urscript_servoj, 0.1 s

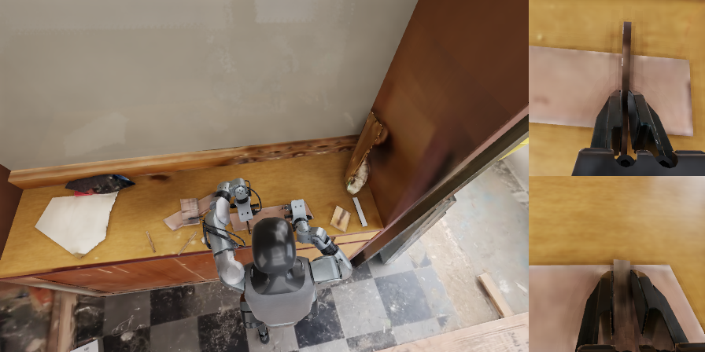R joints -22 -27 16 -40 65 55 -56, 294 -102 834, 84 6 -53, 7 -100 0, 15. L joints -107 34 -130 53 -51 -71 -86, 263 98 834, -40 -7 -91, -15 99 -1, 6. Camera -130 32 1907, 48 -2 -88, -8 -100 -2
servoj([-0.3831, -0.4701, 0.2834, -0.6963, 1.1365, 0.9528, -0.9709]) # right
rq_move(207) # right
servoj([-1.8610, 0.5997, -2.2609, 0.9224, -0.8968, -1.2437, -1.5005]) # left
rq_move(237) # left

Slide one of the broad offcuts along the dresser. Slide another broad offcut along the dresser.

servoj([-0.3806, -0.4664, 0.2906, -0.6983, 1.1336, 0.9528, -0.9720]) # right
rq_move(255) # right
servoj([-1.8603, 0.5967, -2.2673, 0.9354, -0.9042, -1.2448, -1.5050]) # left
rq_move(255) # left
